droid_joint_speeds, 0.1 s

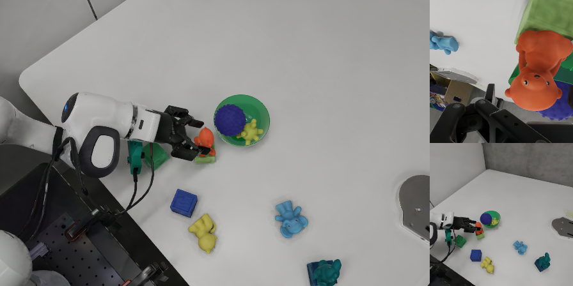R joints 91 76 -48 -139 42 188 50, 523 45 116, 60 -55 -58, 51 82 -25, 82. Camera 280 -245 1082, 24 26 -94, 72 -69 0

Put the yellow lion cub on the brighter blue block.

[0.26, -0.52, -0.18, -0.28, -0.04, -0.27, -0.14, 0.06]
